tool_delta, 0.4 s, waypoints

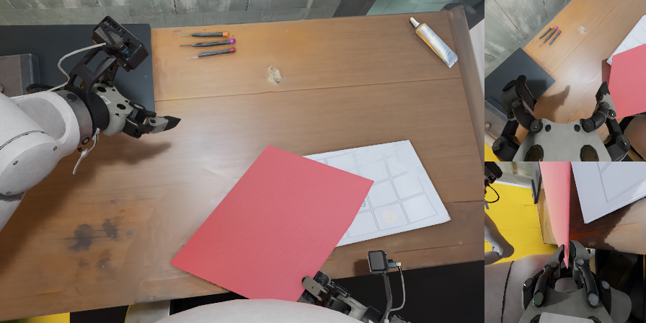R 177 728 -84, -72 45 52, 48 87 -9, 8. L -108 592 223, 50 71 50, 76 -7 -65, 119. Camera 788, 7 98 19, 100 -8 0

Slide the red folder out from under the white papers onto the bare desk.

R527468578503468494492 L485422450529510482501
